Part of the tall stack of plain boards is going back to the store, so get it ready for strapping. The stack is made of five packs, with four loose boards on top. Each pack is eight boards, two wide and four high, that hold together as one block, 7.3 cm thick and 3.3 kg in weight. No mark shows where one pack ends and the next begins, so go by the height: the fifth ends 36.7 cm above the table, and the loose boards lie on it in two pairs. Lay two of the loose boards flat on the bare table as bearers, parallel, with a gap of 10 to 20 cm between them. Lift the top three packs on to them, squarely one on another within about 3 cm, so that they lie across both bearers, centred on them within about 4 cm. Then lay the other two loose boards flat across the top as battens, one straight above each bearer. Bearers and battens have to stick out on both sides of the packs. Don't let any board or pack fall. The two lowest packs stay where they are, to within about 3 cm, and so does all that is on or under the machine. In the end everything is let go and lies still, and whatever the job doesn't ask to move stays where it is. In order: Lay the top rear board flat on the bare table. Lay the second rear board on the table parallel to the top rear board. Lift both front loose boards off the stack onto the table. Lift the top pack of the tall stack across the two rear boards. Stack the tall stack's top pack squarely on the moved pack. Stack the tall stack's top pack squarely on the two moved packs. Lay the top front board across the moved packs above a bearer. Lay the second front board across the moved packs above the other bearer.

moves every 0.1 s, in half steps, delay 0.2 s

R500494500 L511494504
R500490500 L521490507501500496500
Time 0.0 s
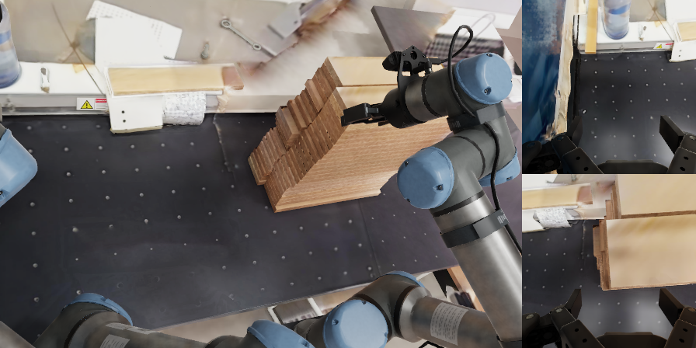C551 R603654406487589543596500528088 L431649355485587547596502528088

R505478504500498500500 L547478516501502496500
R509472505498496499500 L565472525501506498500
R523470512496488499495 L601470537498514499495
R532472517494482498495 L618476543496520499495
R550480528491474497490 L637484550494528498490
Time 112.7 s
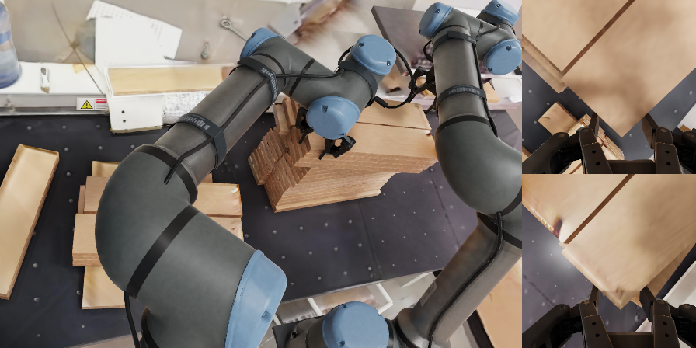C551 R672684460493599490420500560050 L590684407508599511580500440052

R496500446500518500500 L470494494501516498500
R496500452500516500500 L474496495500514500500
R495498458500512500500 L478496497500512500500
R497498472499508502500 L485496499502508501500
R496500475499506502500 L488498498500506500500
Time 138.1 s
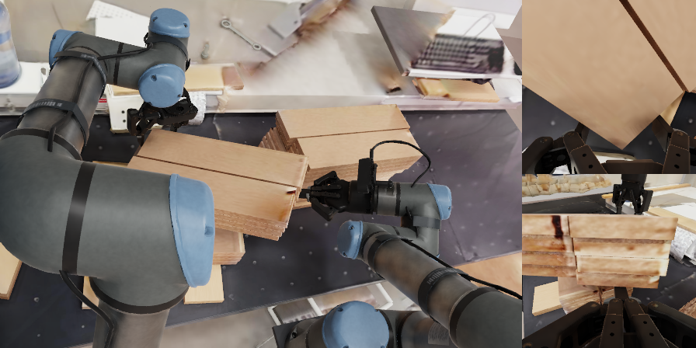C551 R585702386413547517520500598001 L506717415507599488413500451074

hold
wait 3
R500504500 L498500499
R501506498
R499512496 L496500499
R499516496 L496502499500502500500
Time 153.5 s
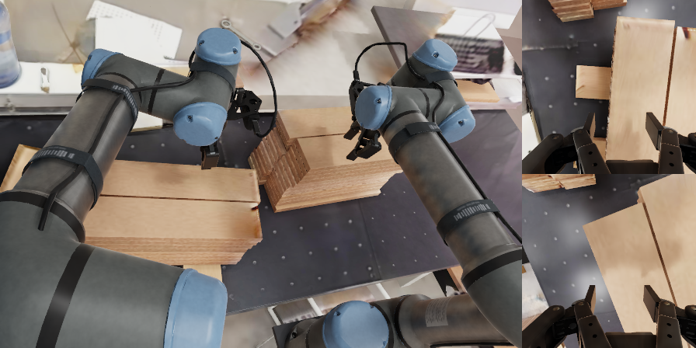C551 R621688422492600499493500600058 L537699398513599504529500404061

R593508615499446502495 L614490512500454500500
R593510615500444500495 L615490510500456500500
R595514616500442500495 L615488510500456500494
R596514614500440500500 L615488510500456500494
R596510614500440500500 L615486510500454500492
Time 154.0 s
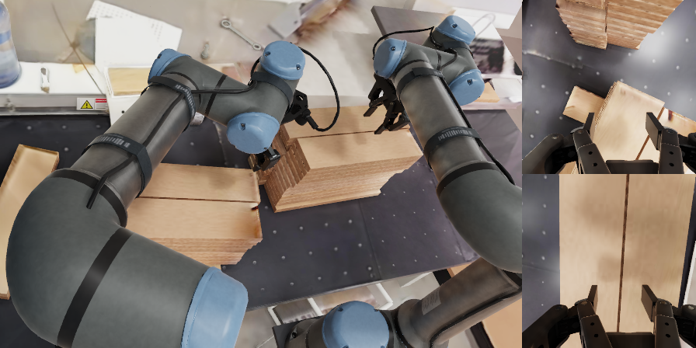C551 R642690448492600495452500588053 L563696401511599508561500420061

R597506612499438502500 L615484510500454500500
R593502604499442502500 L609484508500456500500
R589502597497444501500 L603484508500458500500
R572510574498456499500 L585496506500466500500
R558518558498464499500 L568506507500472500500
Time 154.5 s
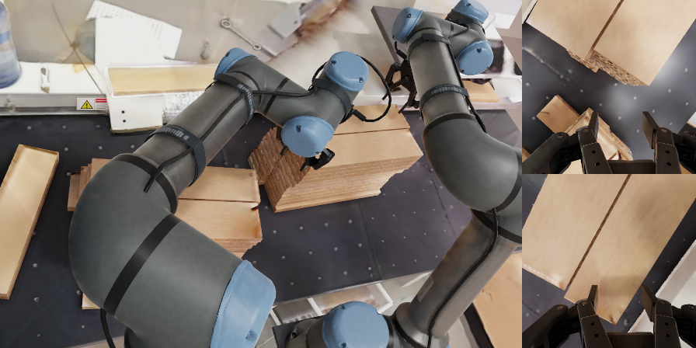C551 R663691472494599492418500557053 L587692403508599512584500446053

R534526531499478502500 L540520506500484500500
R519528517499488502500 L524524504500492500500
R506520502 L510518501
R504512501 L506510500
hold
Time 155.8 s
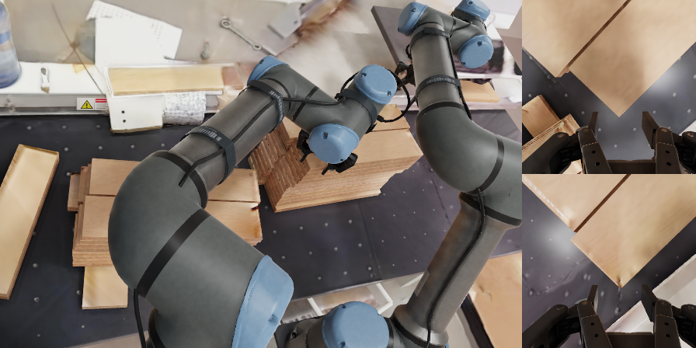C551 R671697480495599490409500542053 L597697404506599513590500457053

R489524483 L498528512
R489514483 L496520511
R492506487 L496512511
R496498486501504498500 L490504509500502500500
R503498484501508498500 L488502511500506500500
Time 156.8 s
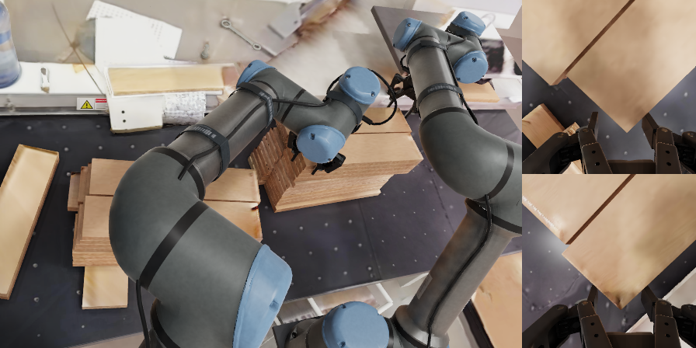C551 R671702472495599491413501550053 L593703409507599512586500449053

R502498458499518502500 L464496511500516500500
R498498457500518500500 L463498510500518500500
R497498454499518502500 L465496509500518500500
R492498455500516500500 L463496508502518501500
R490498454499516502500 L463496508502516501500
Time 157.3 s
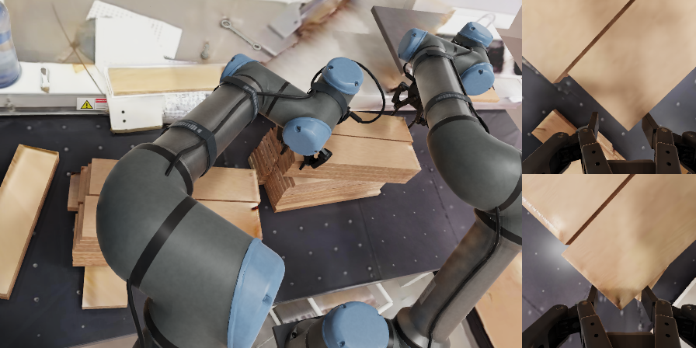C551 R671702463494599492421501562053 L585703411508599510579500438053

R489498454500516500500 L464496507501516498500
R487498453500516500500 L464496507501516498500
R484498454500516500500 L465496505501516498500
R482498456500516500500 L464498507500516500500
R480498455499516502500 L464496507500514500500
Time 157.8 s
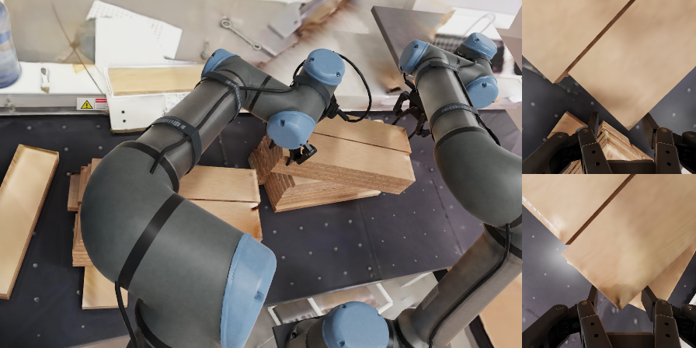C551 R670702453493599492429501571053 L578703413510599510570500429053

R480498455500516500500 L463498504500514500500
R478498454500514500500 L463496502500514500500
R478498454500514500500 L465498503500516500500
R476498454499514502500 L467496503500514500500
R477498456501514503500 L466498501500514500500
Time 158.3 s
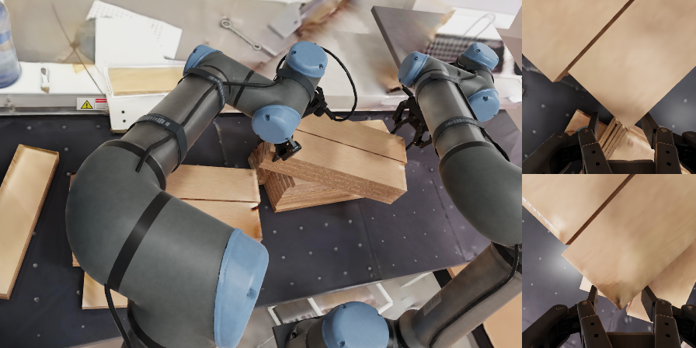C551 R666702443493599493438501579053 L570702414511599508561500421053

R476498460502512501500 L470496502500512500500
R478498465500510500500 L472498501500512500500
R481498474500508500500 L480498502500508500500
R488498481499506502500 L484498499
R491500489 L492496499
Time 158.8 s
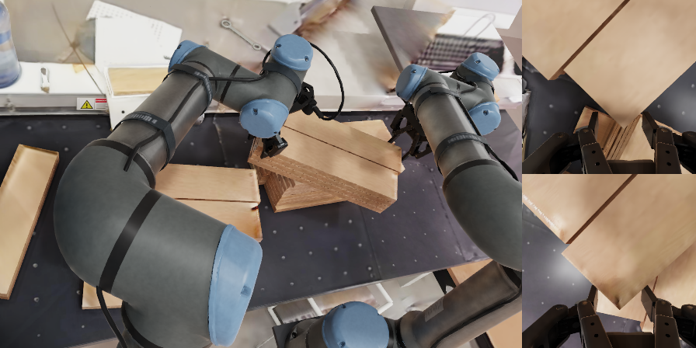C551 R662702435492599494446501584053 L564703415511599507553500415053

R493500495 L494498498
R496500499
R496498499
R496498499
R496500499
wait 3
R505498504 L493498495501502498500
R514498507500502500500 L484498492
R535498508496510505500 L469498498504510495500
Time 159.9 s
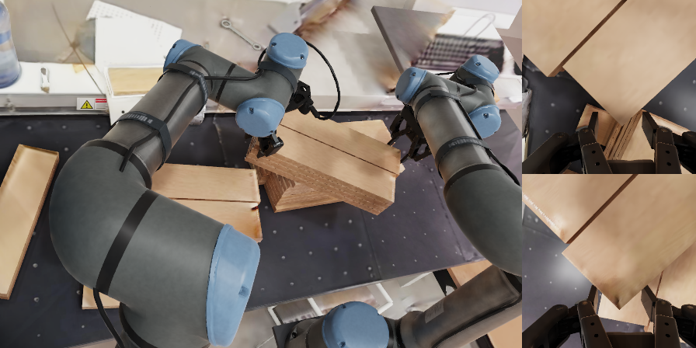C551 R661702434491599494447500585053 L562702415512599507553500415053

R547498504495518509500 L460498505505516493500
R552498491492530516500 L461500522507528486500
R546498478492538518500 L465500532509534480500
R535502461491546525500 L475506547511542474500
R525504453493550527500 L481508548510544472500
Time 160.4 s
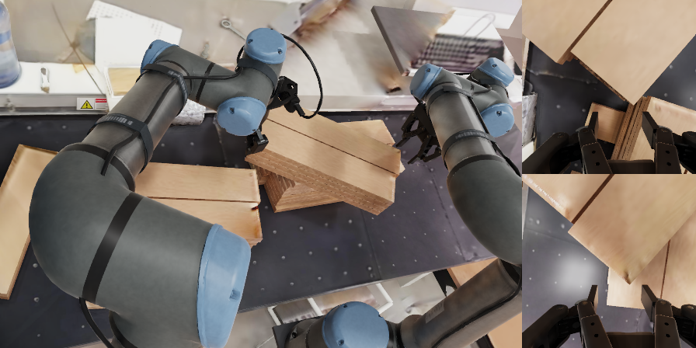C551 R671702433482598492461500592053 L555702417521597509539500408053

R513510445494550530500 L489514551507546468500
R504512444494550530500 L492518552505546468500
R496518444498550531500 L497524550503544467500
R491522446501550534500 L502528549501544466500
R486532449505548535500 L506536544497542465500
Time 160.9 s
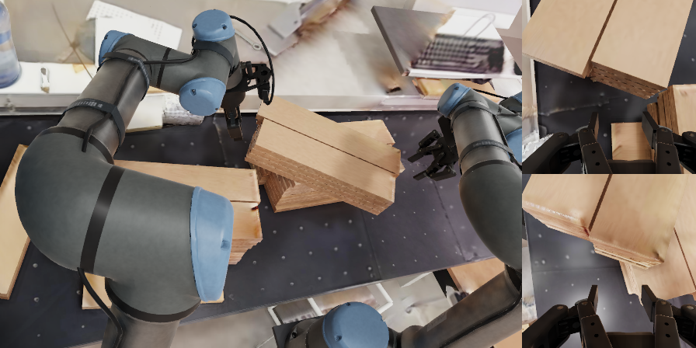C551 R674704422459591499499501600053 L552704428546589503505500400053

R483538452507546536500 L508542543495542465500
R476548458508544537500 L515552537493540464500
R473554463512542540500 L520556534492540463500
R463560479514536539500 L535562523489534464500
R455564491515532537500 L543562515488532468500
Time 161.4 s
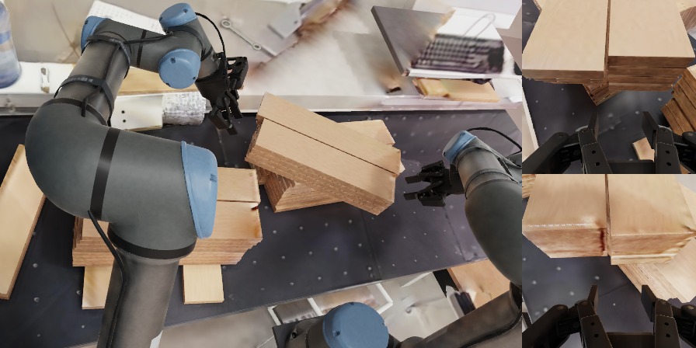C551 R670713412438575522534500594053 L555714437567572481473500404053

R451550508512520525500 L551552499489520477500
R450538515509514518500 L554538491493514483500
R461518520506506508500 L546522484496506492500
R469512517502504507500 L537514485498504495500
R484502509 L520506492
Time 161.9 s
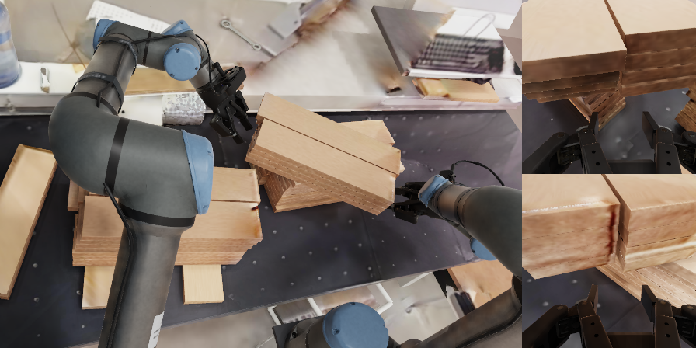C551 R660724413430560539549500587053 L565723437574558466458501409053

R492502504 L510506497
hold
hold
hold
hold
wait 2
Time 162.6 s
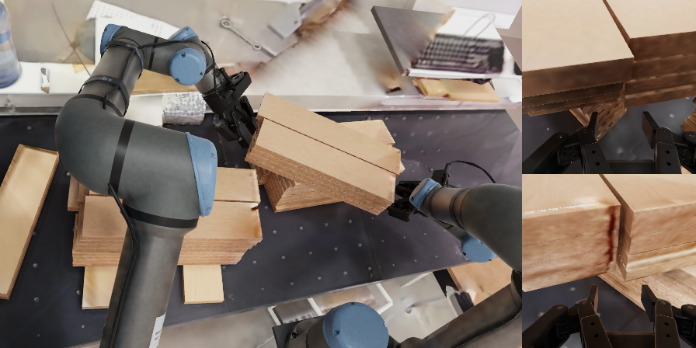C551 R658724414430559540549500587053 L567724436574557465458500409053

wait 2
R496498501 L501500498
R493498502 L504500495
R490498505 L507498492
R488500504 L510496491
R487498506500498500500 L510492491
R488498504 L510492491
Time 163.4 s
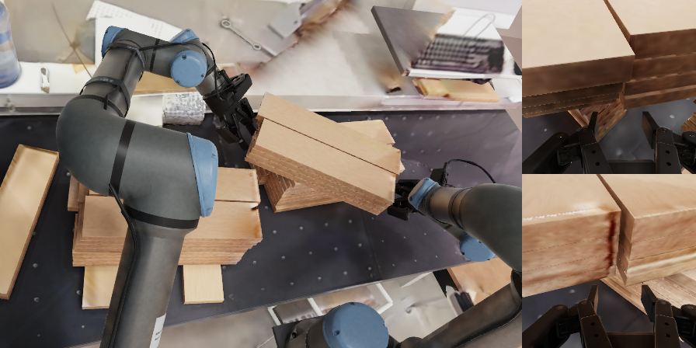C551 R657724415430559540549500587053 L568724435574557465457500409053

R492494506 L506488494
R493492502 L506486496
R495486502 L505480498
R497482503502500501500 L507474498
R497480503 L504474499
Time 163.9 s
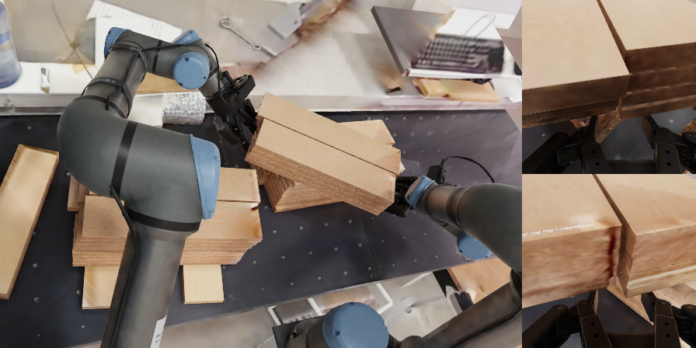C551 R655723416429559539549500587053 L570723434574557465457500409053

R499478504 L506472502
R499480504 L504474501
R499482504 L504476501
R499488504 L504482501
R499490502 L504484501
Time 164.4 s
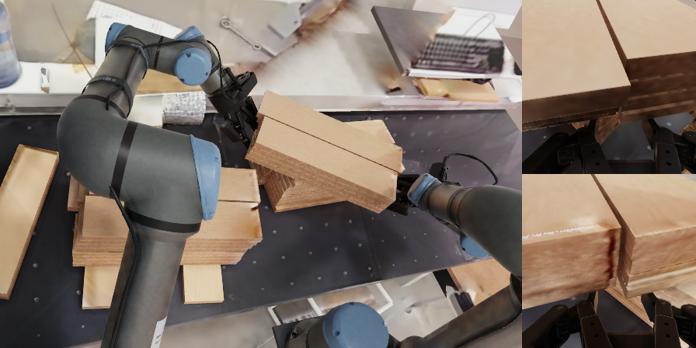C551 R655720416429559539549500587053 L570720434574557465458499409053

R499494502 L504486501
R499494502 L504488499
R499494502 L504488501
R499494502 L504488501
R499494502 L504488501
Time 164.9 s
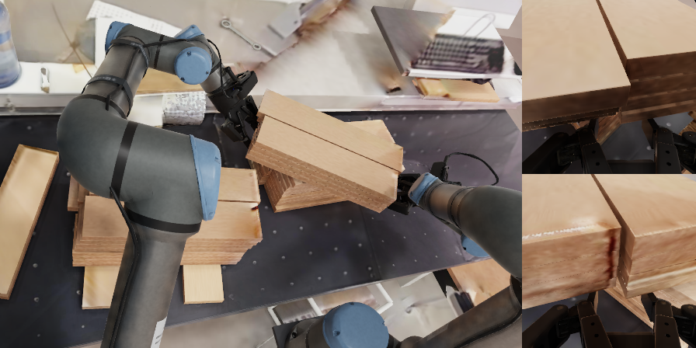C551 R655720416429559539548500587053 L570720434574557465458499409053

R499494502 L504488499
R499490502 L504482499
R499484502 L504478499
R497474503 L502468501
R495466502 L502460501
R487458500 L494450500
R482456498 L489448496
R470458496 L475450491503498499500
R463464491 L469456487
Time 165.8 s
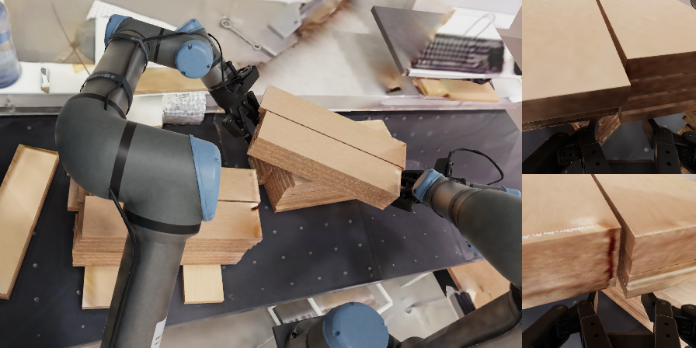C551 R653713415429559539549500587053 L568714434574557465458499409053

R450470485502498501500 L457464479
R446474479 L450470474
R440482473502496501500 L445476464501498498500
R441486469 L444480459
R442490465502496501500 L446484454503496499500
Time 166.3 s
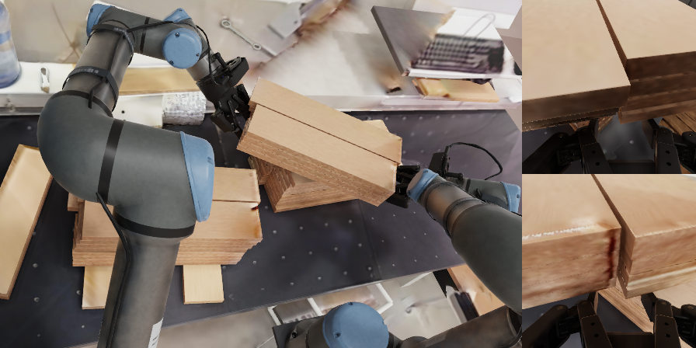C551 R643708412429559539548500588053 L558708429574557466458499409053

R445490464 L447486452503496499500
R445492462502494501500 L448488448503494499500
R447492463 L450488449
R447494463500494500500 L450490449502494501500
R447494463500494500500 L450490449
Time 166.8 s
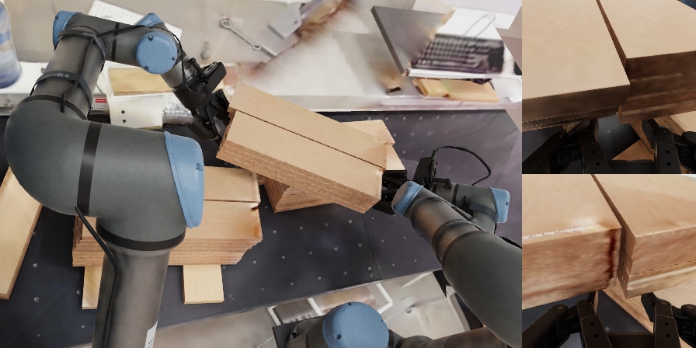C551 R631707403428559536545500589053 L546707418576557468462500408053

R449496465502494501500 L449490446502494501500
R449496465502494501500 L451490447503494499500
R448496467501494503500 L449492446500492500500
R447494469501492503500 L448492448500492500500
R446496473502492501500 L447492450502492501500
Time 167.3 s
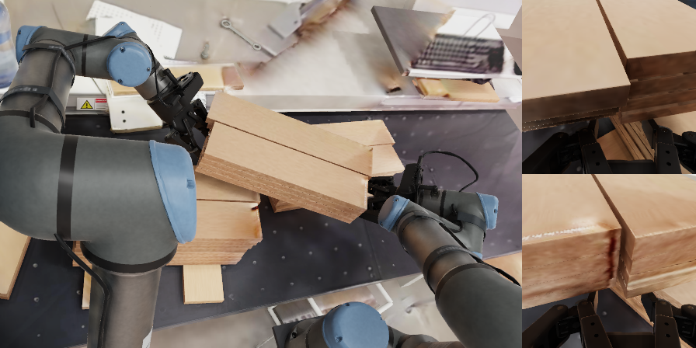C551 R620707395426559533541500591053 L534707406577557472466500406053

R445494475502490501500 L447494450502492501500
R445496477502490501500 L447494452502492501500
R444496478502490501500 L447494450502490501500
R441496480502490501500 L445494451502490501500
R443496482502490501500 L445494451502490501500
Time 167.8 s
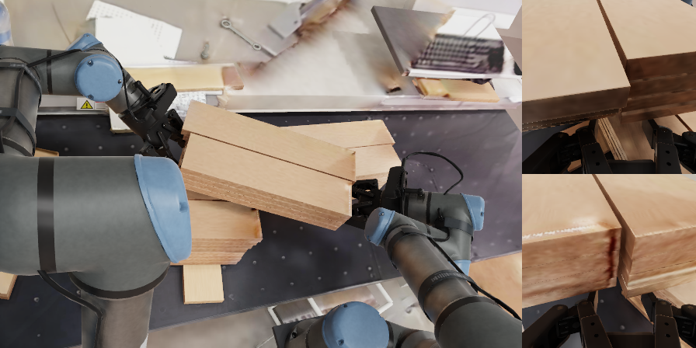C551 R608707389424559528535500594053 L522706395578558477472500404053

R439496485501488503500 L444494455502490501500
R439496487502490501500 L442494452502488501500
R438496489500488500500 L441496456501488503500
R438496489500488500500 L441496456501490503500
R436498490502488501500 L440496460501490504500
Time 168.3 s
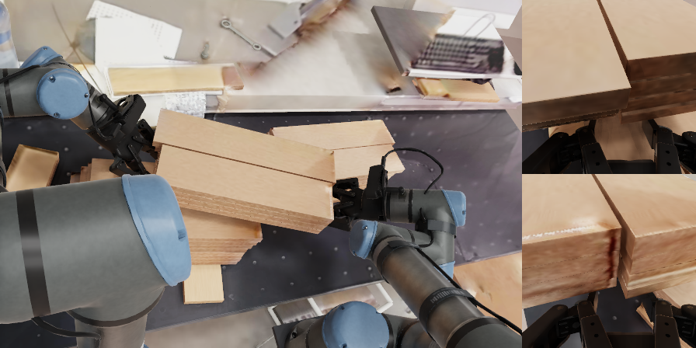C551 R595707386422559522528500596053 L508706384579559484480500402053

R433498492502490501500 L438496459501490504500
R432500493502490501500 L437498461502488507500
R432498495499488502500 L437498461502488507500
R434500496501488503500 L438498466502488507500
R434498496501490503500 L438498470502490507500
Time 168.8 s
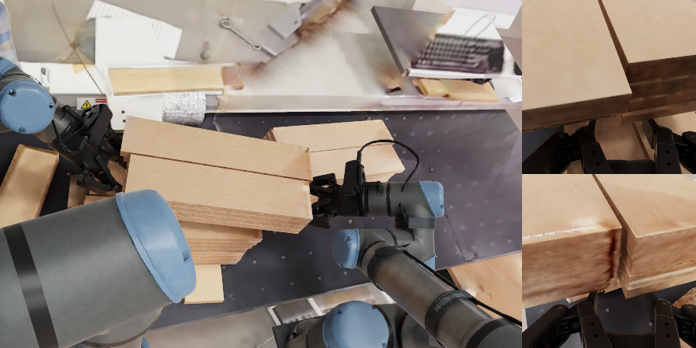C551 R581707384421559516519500598053 L494707376577563490488500401053

R442498497502492501500 L443498474501492509500
R446498498500492500500 L449498476501494511500
R458498500500494500500 L459498484501494509500
R461498501 L467498486502496507500
R472496501502496501500 L477498492502496505500
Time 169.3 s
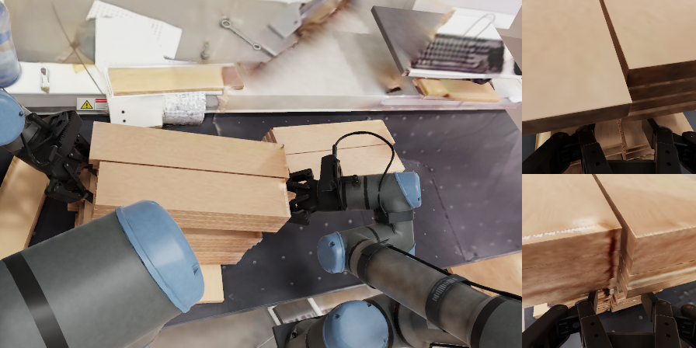C551 R569708384420559510513500599053 L481707370573568495494499400053

R477498498 L483498494
R487496500 L492498497
R494496500
R498496499 L503496499
R498494499 L503496499
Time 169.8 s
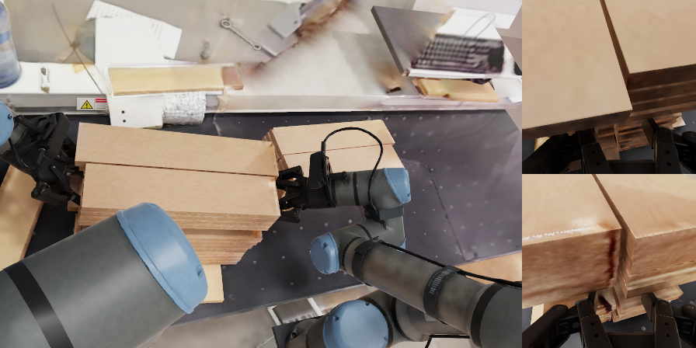C551 R565708384420559509512500599053 L477707369571570497496500400053

R498494499 L502496501
R498494499 L502496501
R497496501 L502496501
R497496501 L502496501
R497498501 L502502501
R498498499 L502506501
R498502499 L502512501
R498504499 L503514499
L500514500499500502500
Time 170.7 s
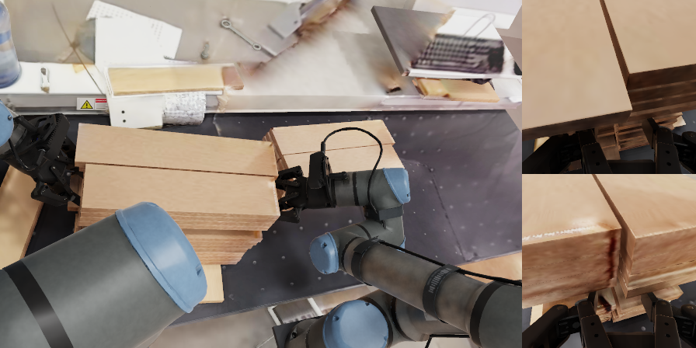C551 R565708384420559509512500599053 L477708369571570497496500400053

R498500499 L498512499501500504500
L494512500500500506500
L492510499502500507500
L491508501501500509500
L493508502502500507500
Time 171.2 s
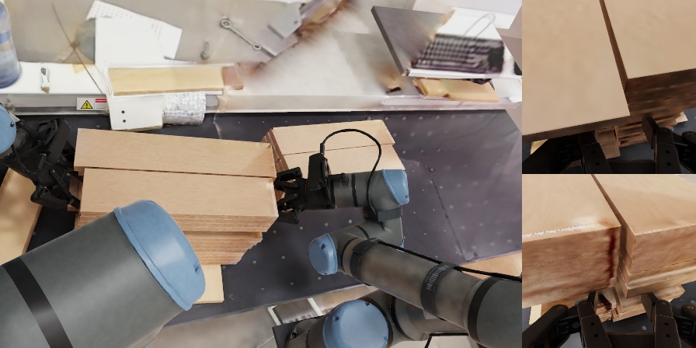C551 R565709384420559509512500599053 L476712369569573497496500400053

L494504500500500506500
L494502500500500506500
R500498500 L496500499
R504496499 L499498502
R500500500500500500500 L500500500
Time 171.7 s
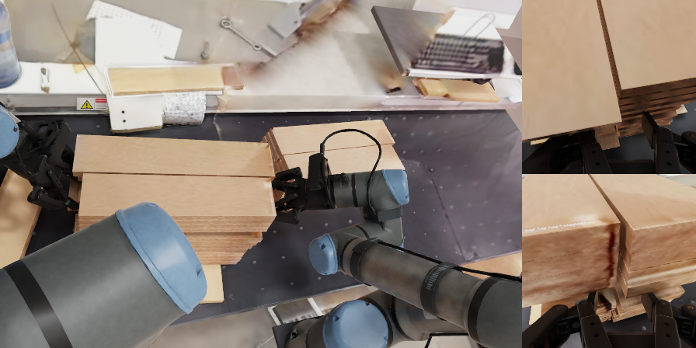C551 R565710383420559509512500599053 L474713369564576497496500400053

R500500500
R497506501 L498502499
R502502501
R503500499
R503502499
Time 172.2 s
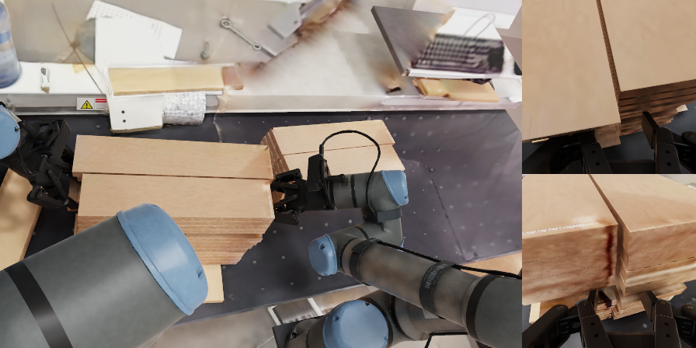C551 R565711384420560509512500599053 L474713369564577497495500400053

R501502498
R502502501
R504502499 L498500499
R506502500
R504502501
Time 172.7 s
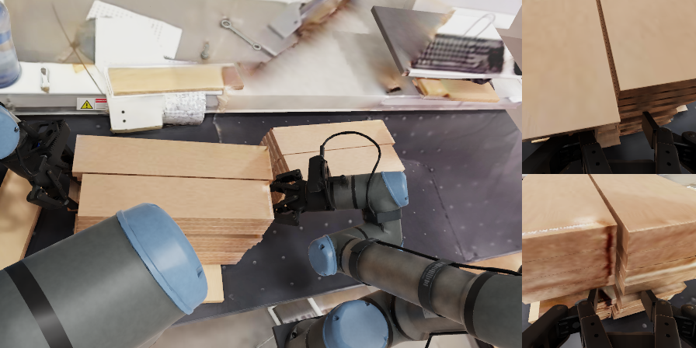C551 R566711383420559509512500599053 L474713369564577497495500400053

hold
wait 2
R504500501
R506498502
R508498501
R508500501
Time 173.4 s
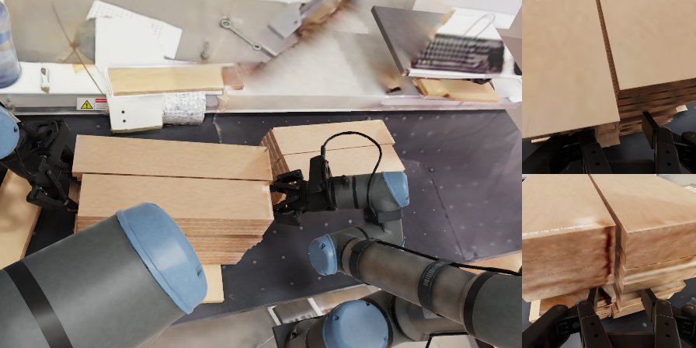C551 R566711384420559509512500599053 L474713369564576497495500400053

R508502501
R508504503
R508506501
R510506501
R500500500
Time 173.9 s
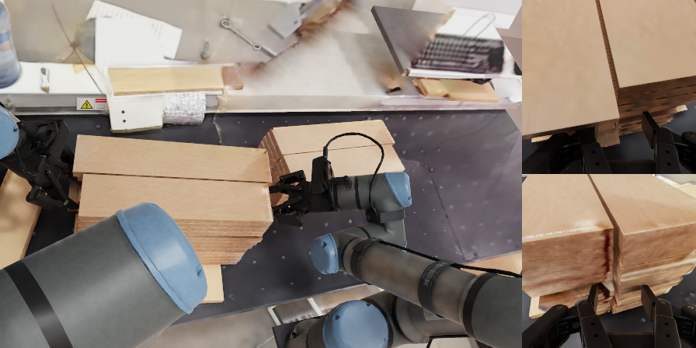C551 R568712384420559509512500599053 L473713369564577497495500400053

R500500500
hold
hold
hold
R508500501499500497500 L492500499501500504500
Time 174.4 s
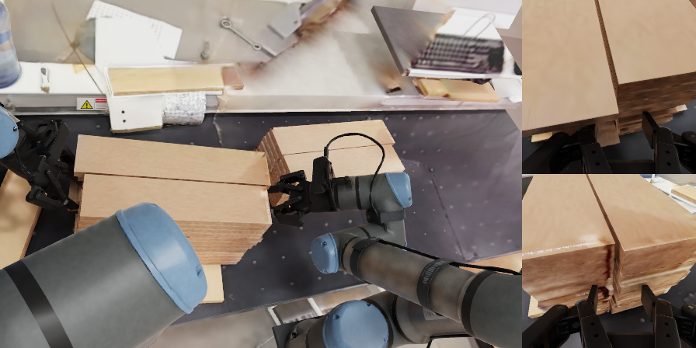C551 R568712384420559509511500599053 L473713369564577497496500400053

R515500501 L486498497501500509500
R522492503498500493500 L472492496501500522500
R528488505499500491500 L464486494501500528500
R529466508499500485500 L456468493500500536500
R532456507500500483500 L454454492501500539500
R521430505499500478500 L463430496503500535500
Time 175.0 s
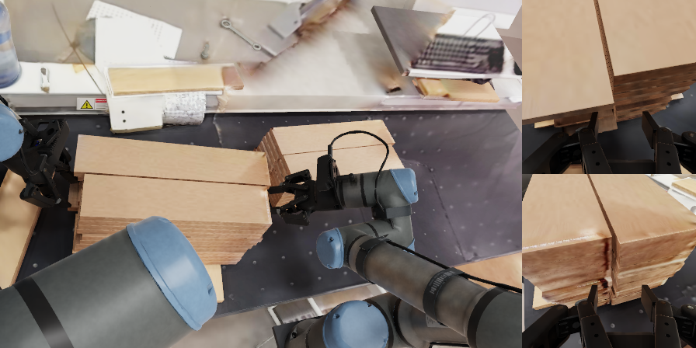C551 R573710384424564508511501599053 L467711368552585497495500400053

R514420503500500477500 L473420497503500528500
R497418509500496477500 L483428494500496523495
R488428517499492478500 L487448489501492522495
R460448537499482478493 L485488476500480519493
R439460549499474478493 L481512468500472519500
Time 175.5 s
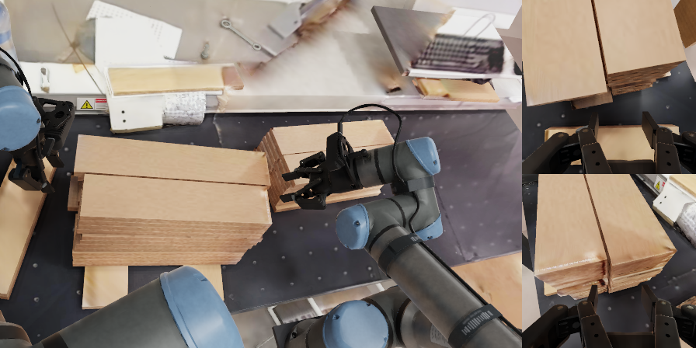C551 R575694386436576506510501600053 L462697366531595499497499400049

R399476560500460477489 L475532455499460516494
R378480564502454477500 L473530450499456515500
R354484561503448478493 L470520447498450512493
R351486558505450479500 L472512446496452511500
R345492550507448479495 L472504448497450509494
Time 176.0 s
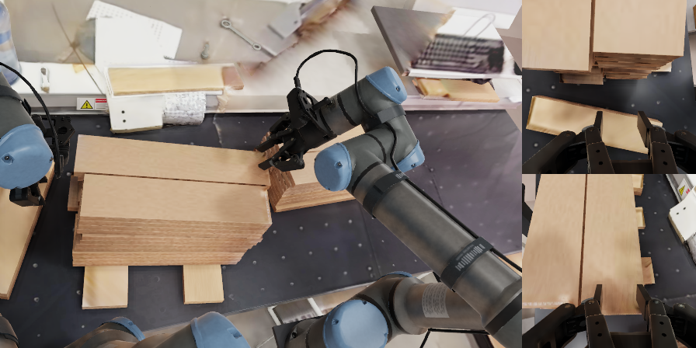C551 R554688399451586490481501598041 L457701357519598505526500403042

R344498547510448478500 L472506448497452509500
R343512543512446479495 L470508447497450508495
R342522540511446481500 L470510445495450507500
R346538535512444483495 L470516445496448505495
R347548532514444484500 L472520446494446504500
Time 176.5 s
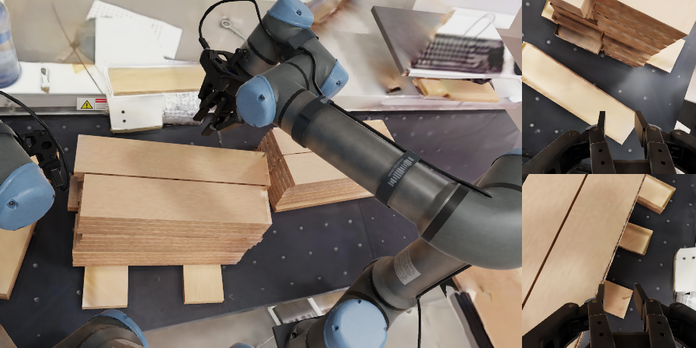C551 R519688409472594480443500582034 L450703345510599508560500420034

R348558528515444486495 L473524444494446504494
R349562526515446488500 L473524444496446505500
R348562523514446490494 L473524444497448503494
R348560523516448491500 L472524446497448503500
R344558522515448494495 L472524446496450501495
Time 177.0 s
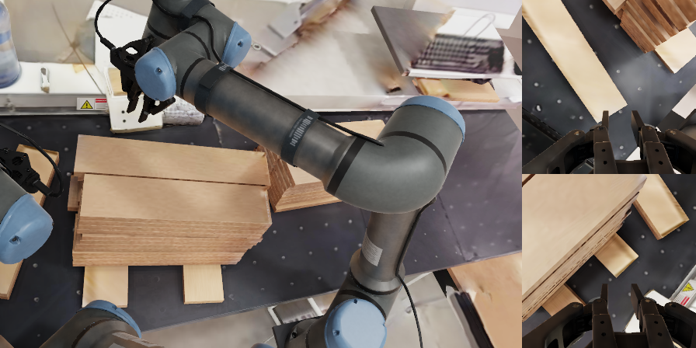C551 R485700416490598483414501551029 L444708333504600508587500451028

R345558520514450496500 L472524446497452503500
R352570518511452498500 L475538449497456501500
R361582515511456498500 L478554454497458501500
R390604511508466496500 L482582466498468499500
R416614505507474498500 L485598476497476501500
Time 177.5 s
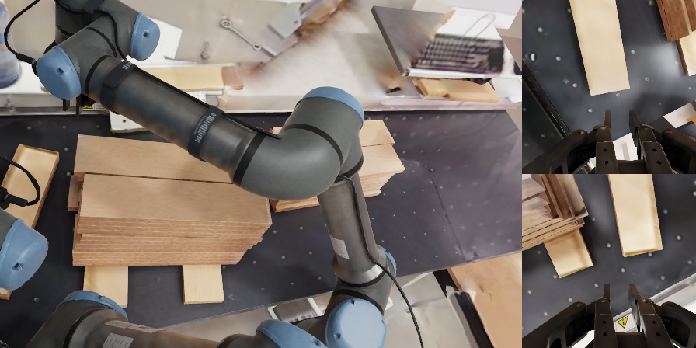C551 R451714420499600491401500515024 L439715322501600506599500486023

R454610499503486499500 L491602489500486500500
R472598496502492501500 L496594494500492500500
R491570497 L498566499
R495552496 L500546500
R498522499 L500520500
